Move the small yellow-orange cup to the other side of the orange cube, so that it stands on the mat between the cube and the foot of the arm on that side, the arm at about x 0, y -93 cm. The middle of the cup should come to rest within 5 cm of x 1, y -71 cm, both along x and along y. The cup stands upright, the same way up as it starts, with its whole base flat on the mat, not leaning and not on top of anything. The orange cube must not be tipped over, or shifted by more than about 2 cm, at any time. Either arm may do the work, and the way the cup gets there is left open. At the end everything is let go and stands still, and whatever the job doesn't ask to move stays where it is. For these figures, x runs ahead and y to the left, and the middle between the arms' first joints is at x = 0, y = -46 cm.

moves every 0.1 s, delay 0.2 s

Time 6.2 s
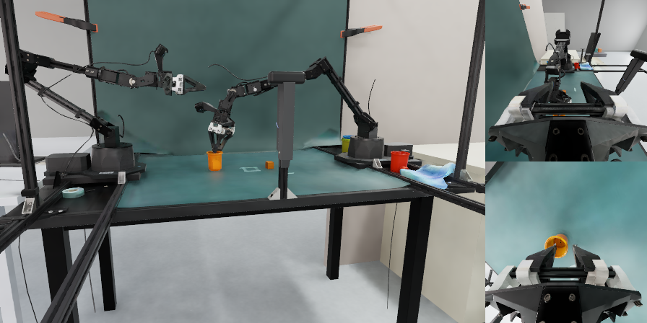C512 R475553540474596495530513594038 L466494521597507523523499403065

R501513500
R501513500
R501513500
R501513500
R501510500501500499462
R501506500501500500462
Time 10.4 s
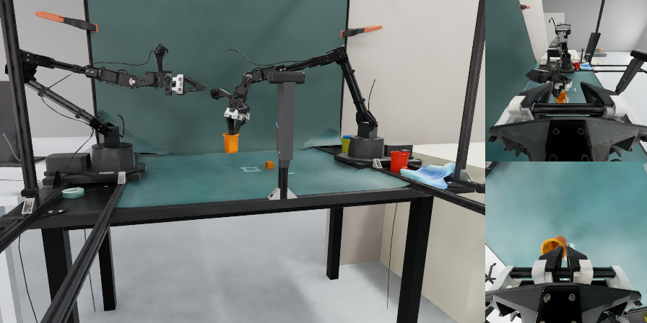C512 R493539543475597496530512595004 L466494521597507523523499403065

R538503507
R538504508500502499497
R538505508
R538507508
R538508509
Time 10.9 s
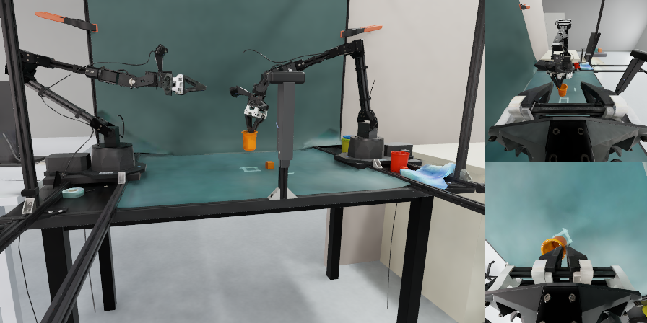C512 R510538545474596496531513594004 L466494521597507523523499403065

R538508509
R538508510
R539510510500502498497
R538510509500502498497
R538512510501503497497
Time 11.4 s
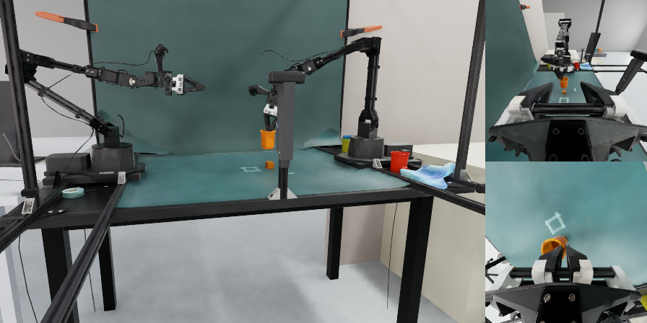C512 R527537548473596496531513594004 L466494521597507523523499403065

R539512510501503497497
R538513509500502497497
R538513509500502497497
R539516510500502497497
R538516509500502497497
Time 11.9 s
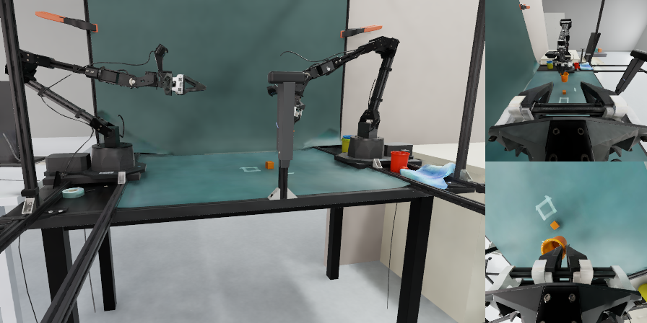C512 R542537551472596496532513594004 L466494521597507523523499403065

R538519509500502496497
R538521509501501496497
R535525508501501496497
R531527507501501496497
R522524506500501495497
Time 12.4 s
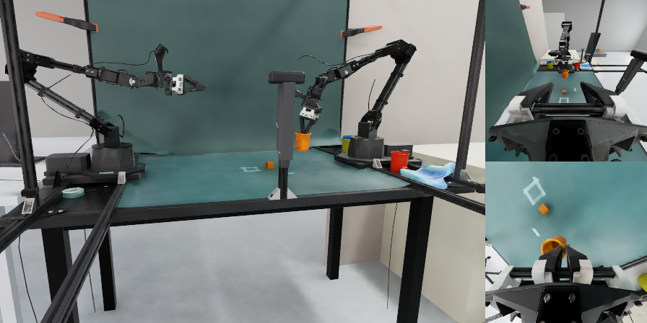C512 R560541554471595496534514593004 L466494521597507523523499403065

R516524505500501495497
R513525505501501495497
R511525503501501495497
R508520503501501496497
R506518502500501495497
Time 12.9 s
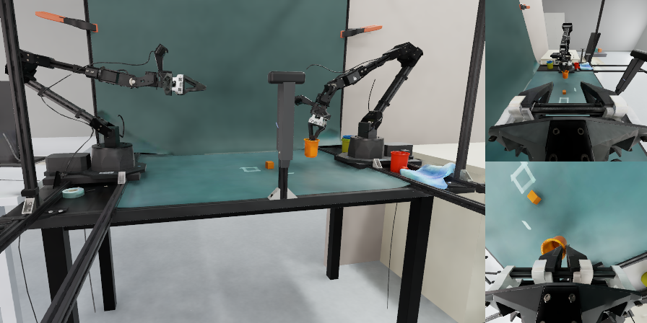C512 R566548555470595497534514593004 L466494521597507523523499403065

R506519502500501495497
R506519502500501495497
R506520503500501494497
R505519503501501494497
R505519502501501494497
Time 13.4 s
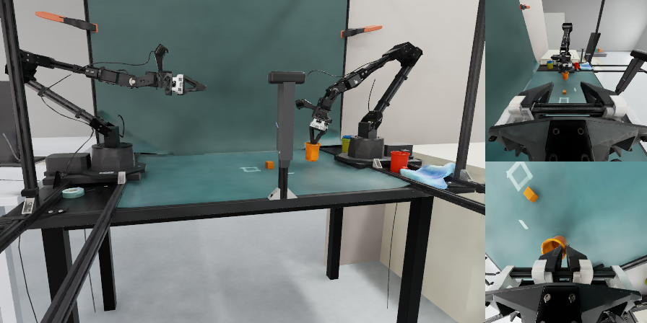C512 R567551555469595496534515593004 L466494521597507523523499403065

R505516502501501495497
R506513502500501495497
R506512501500501495497
R505511501500501495497
R505511502501500494497
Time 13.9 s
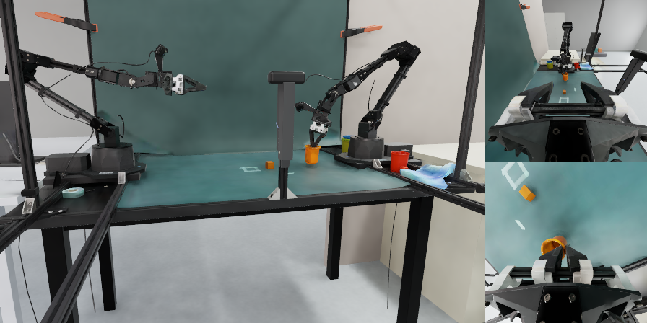C512 R567553556470595497535514593004 L466494521597507523523499403065

R505511502501501494497
R504509501500501496497
R503505501
R502503501
hold
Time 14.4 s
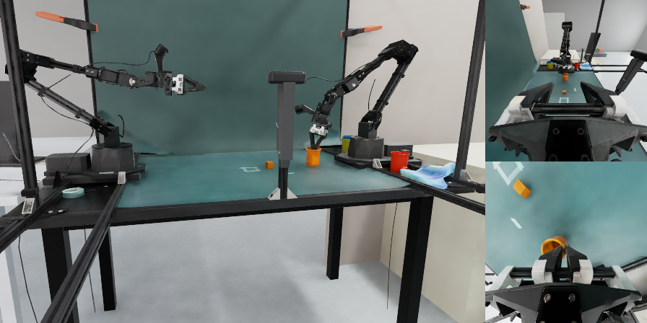C512 R568556556473596497536513593004 L466494521597507523523499403065

hold
hold
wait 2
R499499500500499500525
R499499500500499500525
R500500500500500500517
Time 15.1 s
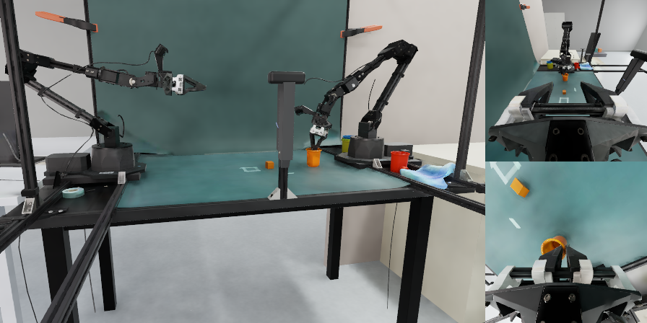C512 R568556556474596497536513592010 L466494521597507523523499403065

hold
hold
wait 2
R500484500500500500507
R501468500500500500507
R499450499500500501506
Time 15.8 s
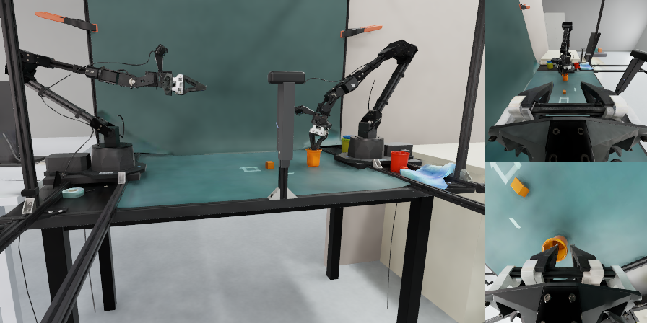C512 R569555556475597497536512592030 L466494521597507523523499403065

R498441499
R498458499
R498478498
R497491499
R497494498
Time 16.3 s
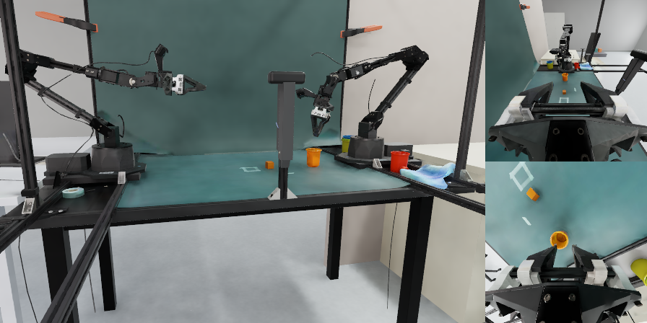C512 R570539557475597497536512593035 L466494521597507523523499403065

R496495498
R496495499
R497496499
R499498499
hold
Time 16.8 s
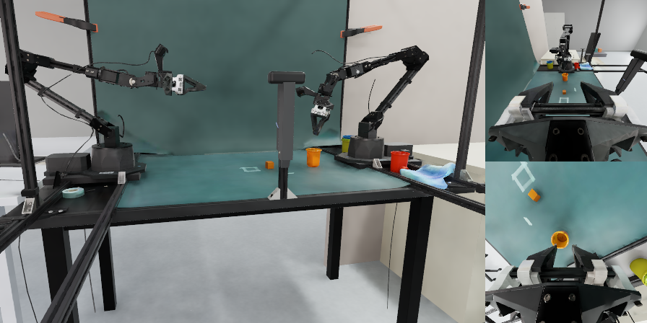C512 R569538556475597497536512593035 L466494521597507523523499403065

hold
hold
hold
hold
hold
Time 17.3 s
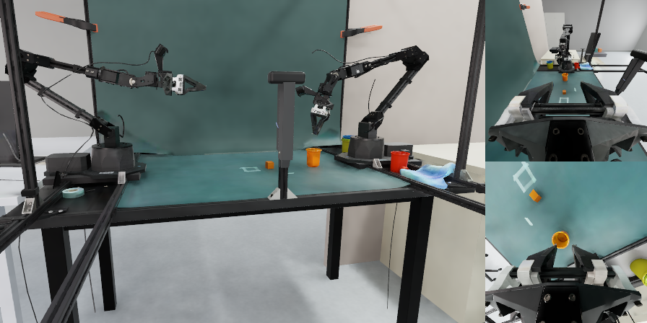C512 R569537556474597497536512593035 L466494521597507523523499403065

hold
hold
hold
hold
hold
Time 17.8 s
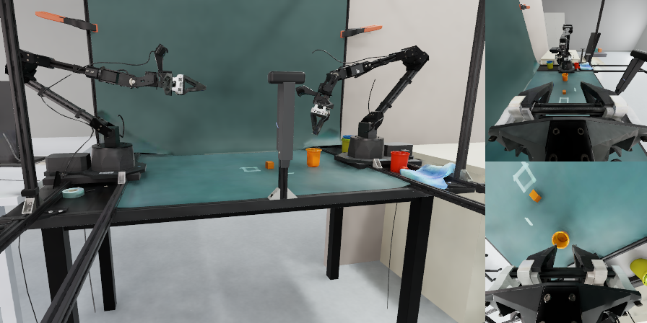C512 R569537556474597497536512593035 L466494521597507523523499403065

hold
hold
hold
hold
hold
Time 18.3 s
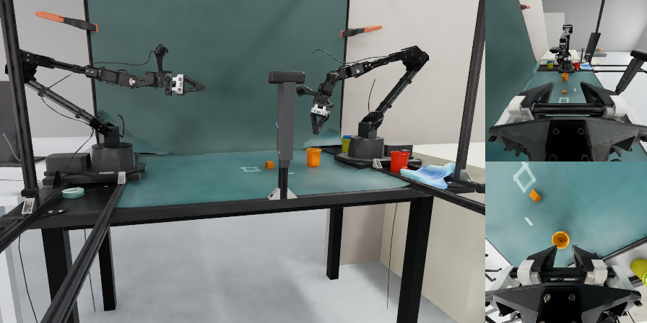C512 R569537556474597497536512593035 L466494521597507523523499403065

done
